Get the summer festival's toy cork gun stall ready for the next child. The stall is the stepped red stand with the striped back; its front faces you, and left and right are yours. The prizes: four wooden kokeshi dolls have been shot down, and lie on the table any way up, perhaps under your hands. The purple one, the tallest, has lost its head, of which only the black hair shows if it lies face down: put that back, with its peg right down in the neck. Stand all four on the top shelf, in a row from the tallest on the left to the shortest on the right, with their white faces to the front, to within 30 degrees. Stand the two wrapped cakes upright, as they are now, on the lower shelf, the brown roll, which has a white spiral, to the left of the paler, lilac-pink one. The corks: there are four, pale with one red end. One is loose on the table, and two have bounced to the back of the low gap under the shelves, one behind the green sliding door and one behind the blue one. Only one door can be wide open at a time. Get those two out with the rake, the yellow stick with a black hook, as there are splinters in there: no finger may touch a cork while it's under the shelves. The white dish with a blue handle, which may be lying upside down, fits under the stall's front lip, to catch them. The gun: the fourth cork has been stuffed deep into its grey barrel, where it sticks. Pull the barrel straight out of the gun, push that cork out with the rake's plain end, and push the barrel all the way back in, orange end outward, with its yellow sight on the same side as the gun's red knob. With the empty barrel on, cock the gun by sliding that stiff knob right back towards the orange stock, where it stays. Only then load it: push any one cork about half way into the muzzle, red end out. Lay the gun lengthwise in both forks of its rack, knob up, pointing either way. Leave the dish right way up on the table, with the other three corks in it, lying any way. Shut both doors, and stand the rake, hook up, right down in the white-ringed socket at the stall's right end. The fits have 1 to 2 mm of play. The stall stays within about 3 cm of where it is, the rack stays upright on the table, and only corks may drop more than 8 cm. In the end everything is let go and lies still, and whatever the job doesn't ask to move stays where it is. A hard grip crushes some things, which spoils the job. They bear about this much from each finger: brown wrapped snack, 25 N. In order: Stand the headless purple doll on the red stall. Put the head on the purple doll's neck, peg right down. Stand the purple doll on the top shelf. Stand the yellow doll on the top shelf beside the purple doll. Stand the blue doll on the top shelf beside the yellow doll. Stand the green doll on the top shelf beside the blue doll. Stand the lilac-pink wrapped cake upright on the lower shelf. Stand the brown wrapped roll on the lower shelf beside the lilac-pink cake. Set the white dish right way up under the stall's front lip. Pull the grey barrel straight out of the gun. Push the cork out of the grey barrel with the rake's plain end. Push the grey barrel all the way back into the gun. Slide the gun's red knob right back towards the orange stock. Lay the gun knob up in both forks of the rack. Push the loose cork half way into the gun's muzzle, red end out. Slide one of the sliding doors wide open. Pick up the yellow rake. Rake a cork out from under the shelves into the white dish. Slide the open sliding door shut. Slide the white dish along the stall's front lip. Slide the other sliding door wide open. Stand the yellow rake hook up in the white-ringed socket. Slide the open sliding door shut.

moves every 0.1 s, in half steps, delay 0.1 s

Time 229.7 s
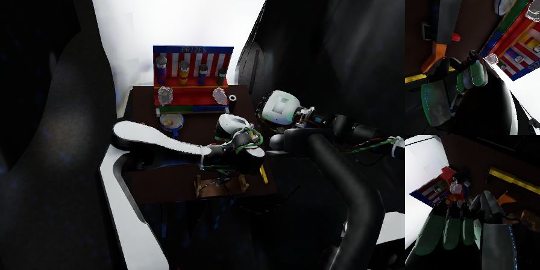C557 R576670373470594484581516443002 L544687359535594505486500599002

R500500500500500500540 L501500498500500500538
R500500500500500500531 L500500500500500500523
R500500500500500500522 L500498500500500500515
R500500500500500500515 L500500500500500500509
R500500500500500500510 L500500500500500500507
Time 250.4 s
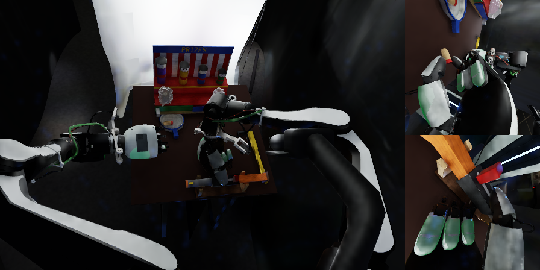C557 R538688329481527406505404471029 L483687353532594510594467505013

L520504447542558508492
L520506447541558507492
L520506447541558507492
L520506447542558506492
L522504448543558504492
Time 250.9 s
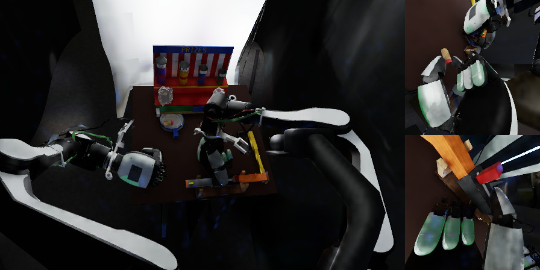C557 R538688329481527406505404471029 L487688340535589530584485448013

L522502448542558503492
L523502449542558503492
L523500449541558500492
L522500451542558498492
L520500457540554499492
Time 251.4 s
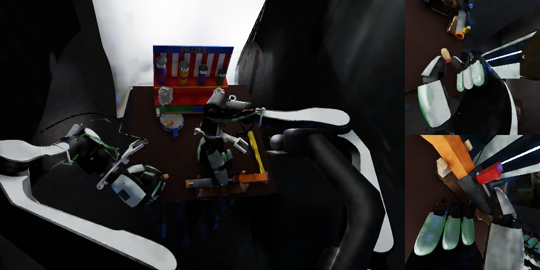C557 R538688329481527406505404471029 L491689327551576540547514413013

L519500464538552497492
L526498480525534497492
L533500494514518499492
L534498502507506498492
L529498503
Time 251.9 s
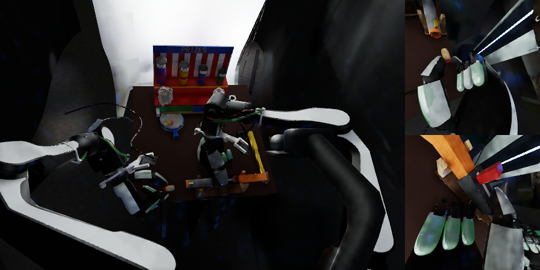C557 R538688329481527406505404471029 L495690321564567538520534408013

L516498503
L507500501
hold
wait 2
L505500504500502500492
L508500506498504499492
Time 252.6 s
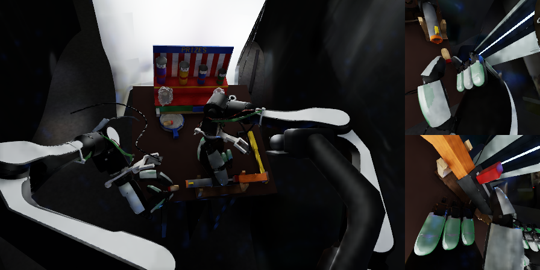C557 R538688329481527406505404471029 L499689321565566538519535408013

L512500510500506497492
L514502511500506497492
L514502511500508497492
L512502510500506497492
L512502510500506497492
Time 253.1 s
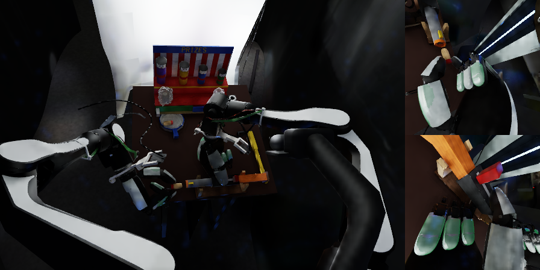C557 R538688329481527406505404471029 L501690324567565535515535407013

L511502509
L508502506
L504500501
hold
hold
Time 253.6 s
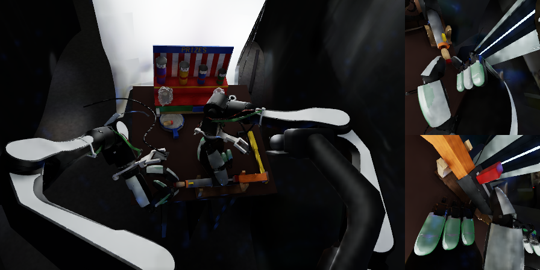C557 R538688329481527406505404471029 L503690325568565534514534407013

hold
L500498500500502497492
L502498501498504496492
L504498501497504495492
L507498501497502495492
L512498502
L513498500
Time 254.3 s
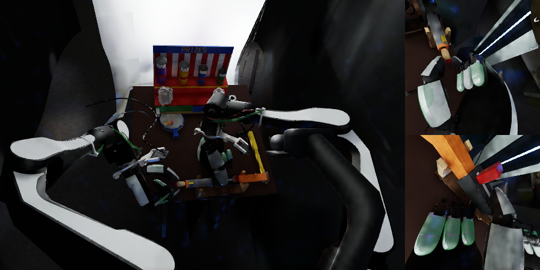C557 R538688329481527406505404471029 L504690325571563531513533406013

L511498499
L508498499
L506500499
hold
hold
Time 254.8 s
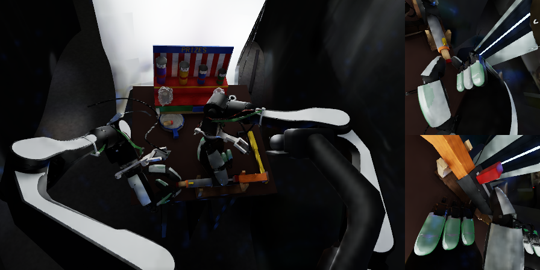C557 R538688329481527406505404471029 L505690325571563531512532406013

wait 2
L503500500
L504500501
R498500499 L507500501
L509498502500502500492
R497500500 L512496502498506506492
R496500499 L513496503498508512492
R496500499 L516496503499504514492
R496500499 L517494501500498516492
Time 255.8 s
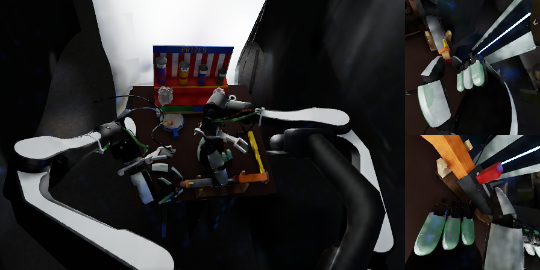C557 R538689329481527406505404471029 L506690325568568528508531405013

R496500499 L518494499501494508492
R494500501 L517496501502494501492
R493500499 L514498501
R491500498 L514498501503500497492
R491500498 L514498501
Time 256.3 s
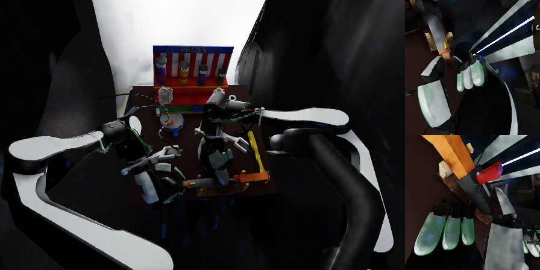C557 R539689329483528405504404471029 L507689325562573529508531405013

R491500498 L513498503
R493500499 L513498503
R493500499 L513498503
R493500499 L513498503
R493500499 L512498502
R494500498 L512498502
R494500498 L512498502
R493500499 L513498503
R492500501 L514496501
R492500501 L516496503
R490500500 L519494502
R491500498 L519494502
R491500498 L519494502
R491502498 L519494502
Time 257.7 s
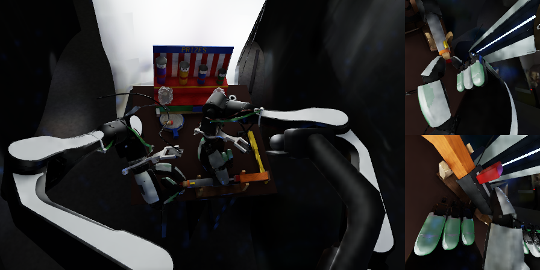C557 R539688329483528405503404472029 L507689325561574529508531405013

R490502500 L519494502
R490500500 L519494502
R490500500 L519494502
R491500498 L519494502
R491500498 L519494502
R490502500 L519494502
R490502500 L517494501
R493500499 L514496501501500496514
R496500499500500500490 L510496500500500497512
R497500500 L504498501500500497508
R503500500 L496498499
R506498499 L491498498500500500500
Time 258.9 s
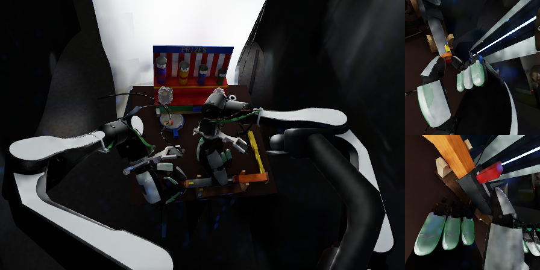C557 R538689329483528406504404471029 L509690326561573530508532406014

R504498501 L488500498
R506498502 L484498497
R506500502 L480500496
R509500502 L478500498
R510500503 L478500498
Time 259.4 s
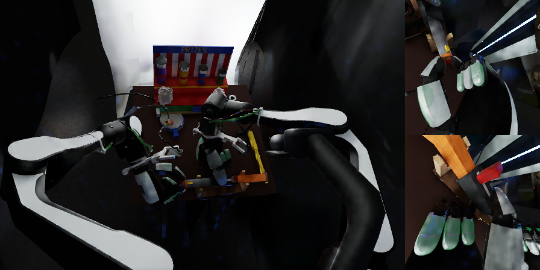C557 R537689329482528406504404471029 L508689326563572530508533406014

R509500502 L478500498
R509500502 L480502499
R507500501 L483502499
R504500501 L483502499
L483502499
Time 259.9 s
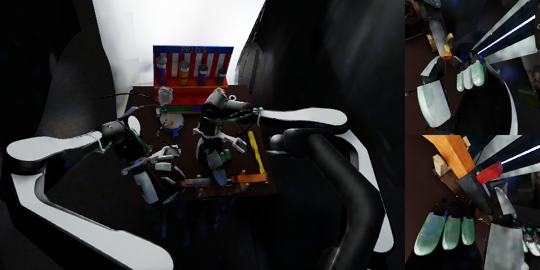C557 R537689329482527406504404471029 L508689326563571531509533406014

L484502497
L487502497
L491502498
L496500499
hold
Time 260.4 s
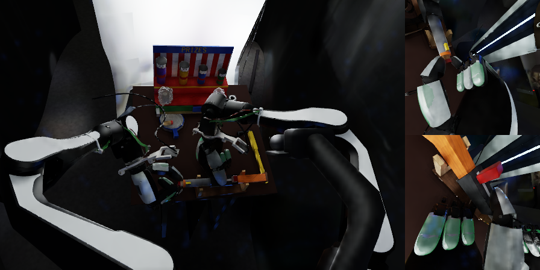C557 R537689328482527406504404471029 L506689325562572531509532406014

hold
hold
L502500501500500500522
L500500500500500500522
L502500501500500500517
L502500501500500500511
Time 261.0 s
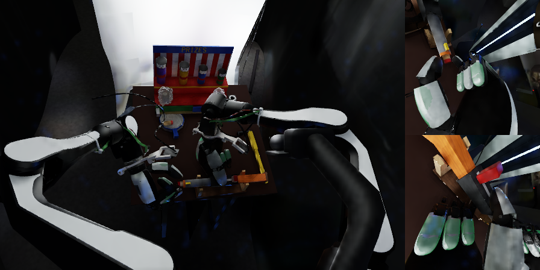C557 R537689329482528406504404471029 L505689325562572530509532406027

L502500501500500500507
L501500498500500500506
L501500498500500500505
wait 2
L504500501
L509500502
L512500502
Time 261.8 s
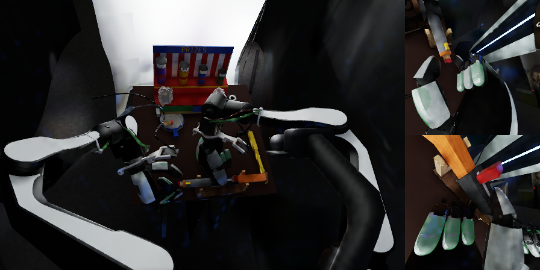C557 R537689329482528406504404471029 L505689325562573530509532406032

L517500501
L519500502
L518500499
L516500500
L510498500
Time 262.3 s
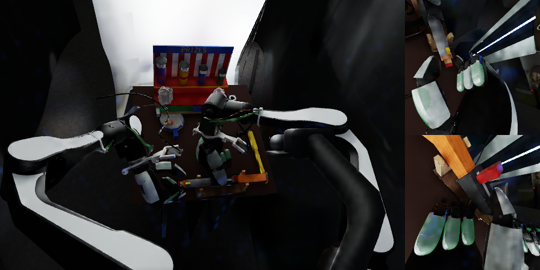C557 R537689329482528406504404471029 L508689326562573530509532406032

L507498501
hold
hold
hold
L503500500500500500466
L506500499500500500466
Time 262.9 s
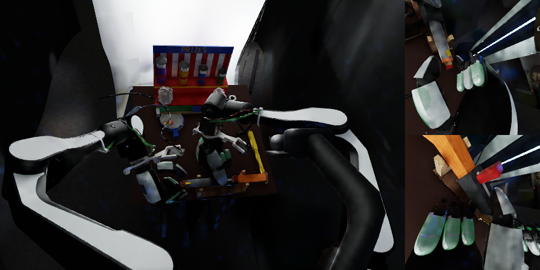C557 R537689329482528406504404471029 L509689326562573530509532406032

L506500499500500500478
L506500499500502500485
L507500501500502500485
L507500501500500500485
L512500502
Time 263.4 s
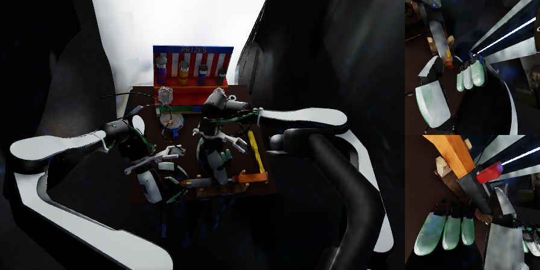C557 R538689329483528405504404471029 L509689326561573530508532405020

L514500501
L519500502
L520500504
L519500502
L516500503
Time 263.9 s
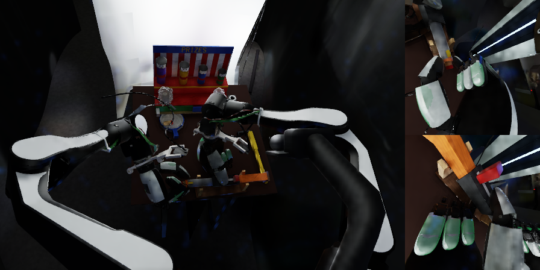C557 R539688329483528405503404472029 L511689326561574529508531405020

L514500501
L512500502
L512500502
L510500500
L510500500
L509500502
L509500502
L507500501
L507500501
L507500501
L504500501500500497523
L500500500500500500523
L497500500500500500518
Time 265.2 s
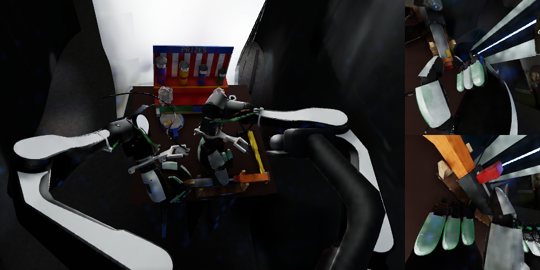C557 R538688329482528405503404471029 L512689326561573530508532405023

L490498497499500502510
R506500499 L481500498499500502507
R506500499 L478500498499500502506
R504500498 L466498498497500503505
R503500500 L457496496
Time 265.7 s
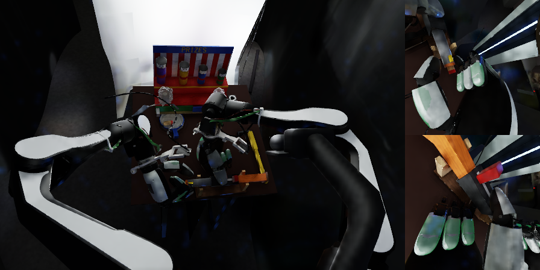C557 R538689329482528406504404471029 L513689327563572530508533406031

L460498496
L463500498
L466500498
L464498497
L467498496
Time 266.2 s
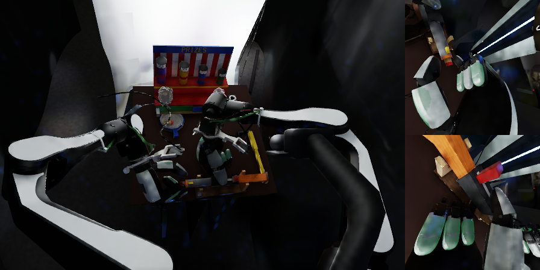C557 R538689329482528406504404471029 L508688326563572530508532406032

L468498498
L468500498
L470500496
L474500497
L478498498
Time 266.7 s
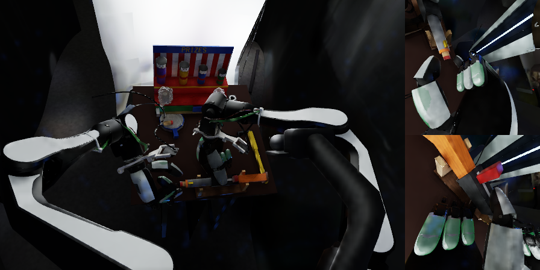C557 R538689329482528406504404471029 L505688326562572530508532406032

L481500498
L484500497
L484500497
L486500499
L488500498
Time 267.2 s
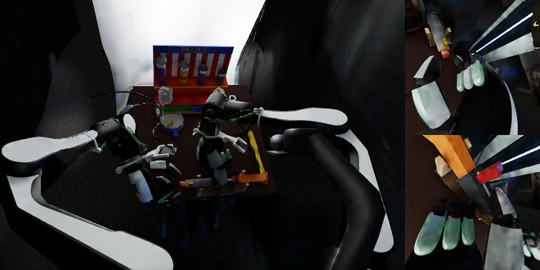C557 R538689329482528406504404471029 L503688325562573530508532406032

L493500499
hold
hold
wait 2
R500500500500500500519 L497500507499494502496
R500500500500500500519 L491500514497488503500
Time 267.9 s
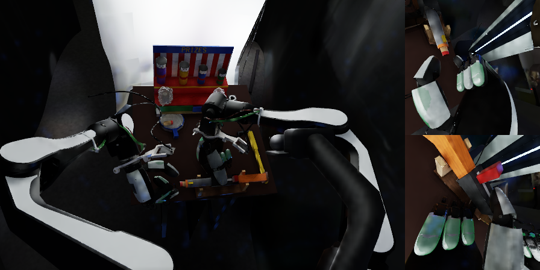C557 R538689329482528406504404471029 L502688325561573530508531405032

R500500500500500500515 L481500526493478505500
R500500500500500500509 L474500535491470505500
R501498506500500500507 L469500544489464507500
R501494514500500500506 L468502546489462507500
R506486533500500500505 L470498550488460506500
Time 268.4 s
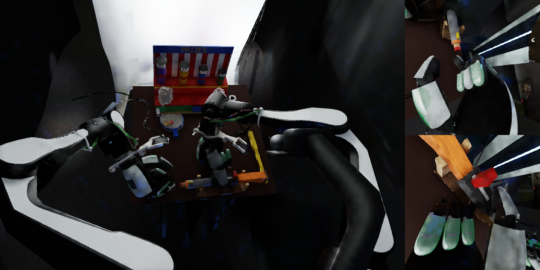C557 R538689329482528406504404471035 L498688331553578534524525406032

R507478549500500500505 L469498554488456506500
R507470555500502500505 L472494563489450504500
R506464553500504500505 L476494565489446504500
R504472542505502504505 L482492570487442503500
R503482531511498506500 L486492571486440501500
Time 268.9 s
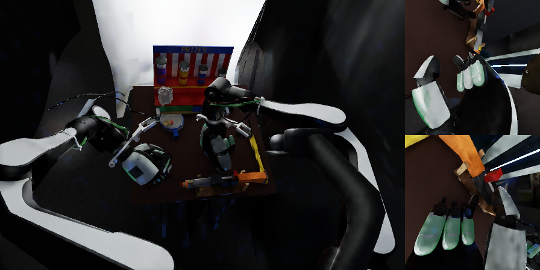C557 R540683340483527405504404471036 L492687346532585542562515423032

R510490529524490515500 L489492571486440499500
R516494534537482525500 L491494568486442499500
R524494537546478532500 L494496565486446499500
R528496538549480535500 L496496566487448497500
R535502536552480537500 L495498563487450497500
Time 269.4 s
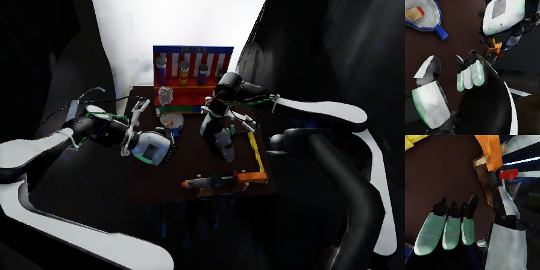C557 R541681347489549413525417450037 L489686362510591540592507461032

R539508534554482538500 L495502560487452497500
R549516532557482541500 L497502554488458496500
R556522533558482542500 L497502552490462497500
R568522527553478540500 L496502546490466497500
R575518528548472536500 L493500546493468497500
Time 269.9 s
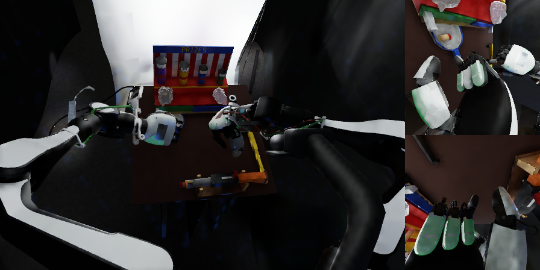C557 R547685356481579442559462429037 L486687374499595530600502497032

R571508527540462533500 L495500535495476496500
R569502525535452526500 L498500524495482496500
R559498525528444523500 L503500513497492497500
R554498526522436520500 L505500507
R556502530516428513500 L506500502
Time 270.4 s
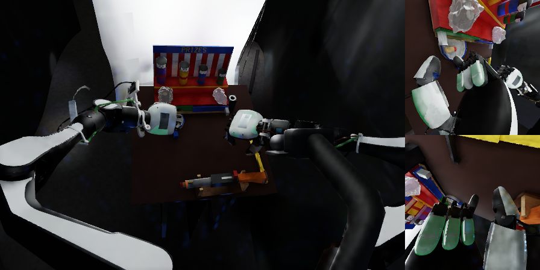C557 R557686361477587457586498450037 L485687380497597526599500512032

R551504529507428508500 L504500501
R546504535503434503500
R535506533500440500500
R525504533497448497500
R519500531494454495500
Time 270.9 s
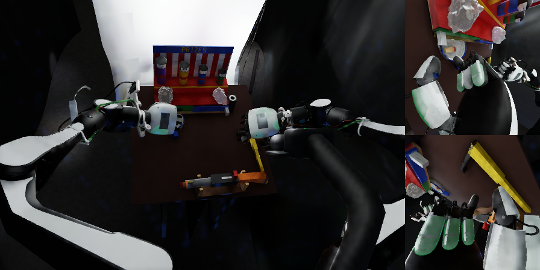C557 R568687367498589454600502499037 L485687381497597526599500512032

R512500523495466496500
R506500518495478496500
R499500507496488499500
R496500502499494502500
R496500499
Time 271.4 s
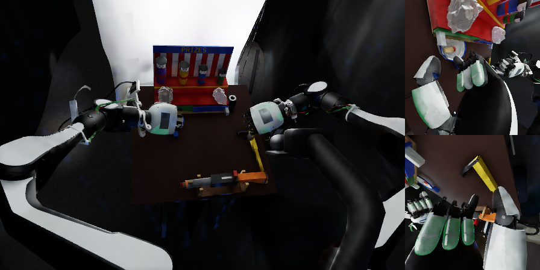C557 R572687371510586451598500520037 L486687381497597526599500512032

hold
hold
hold
R498510499500500500493 L499504507
R498518499500500500493 L496506515
R497536497 L495512529
